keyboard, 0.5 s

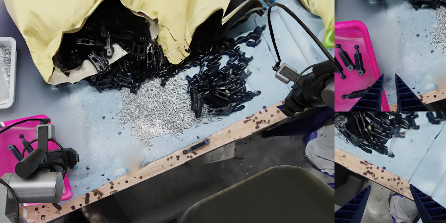R 367 963 240, -21 96 16, 62 0 79, 80. L -309 970 73, -6 92 40, 99 1 12, 24. Camera 1095, 0 98 20, 100 0 0

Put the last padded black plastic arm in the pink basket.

L> d134 f1 w8 i1 e24 z10
